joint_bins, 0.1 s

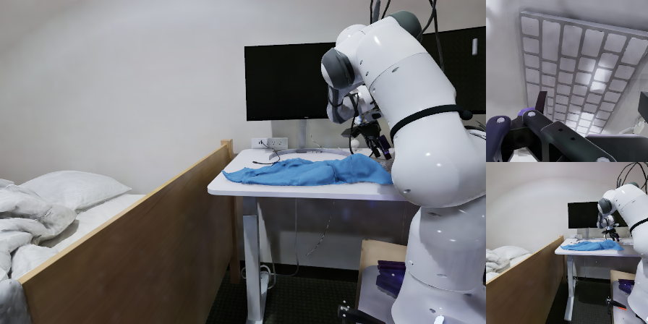R joints -34 37 -47 -95 1 119 78, 656 103 34, 6 -43 -90, 90 42 -14, 88. Camera -525 116 300, 84 48 -24, 49 -87 -5

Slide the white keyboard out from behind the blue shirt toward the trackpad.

128 121 127 132 125 121 121 255
